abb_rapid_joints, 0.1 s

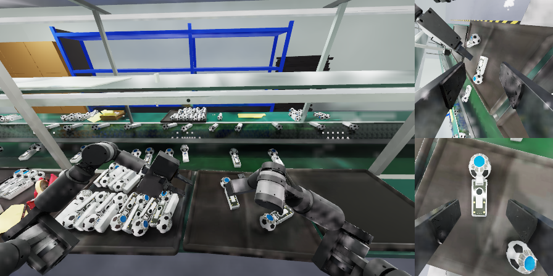R joints 151 -95 31 90 29 -104 -124, 548 -140 126, 49 11 -87, 20 -98 0, 64. L joints -135 -77 130 -98 -74 79 105, 502 87 207, -1 -80 -60, -31 57 -76, 45. Torso joints 502. Base. Camera 138 -2 637, 87 0 -49, -1 -100 -2
T_ROB_R: MoveAbsJ [151.5,-94.9,30.6,90.2,29.1,-104.2,-123.8], vmax, fine, tool0;
T_ROB_R: g_MoveTo 63.6;
T_ROB_L: MoveAbsJ [-134.6,-77.2,129.9,-98.5,-74.4,78.6,105.3], vmax, fine, tool0;
T_ROB_L: g_MoveTo 44.5;
Set_torso [502.1];
Set_base [0.0,0.0,0.0];

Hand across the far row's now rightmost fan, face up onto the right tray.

T_ROB_R: MoveAbsJ [151.1,-96.0,32.2,90.3,27.8,-105.2,-125.2], vmax, fine, tool0;
T_ROB_R: g_MoveTo 63.8;
T_ROB_L: g_MoveTo 44.4;
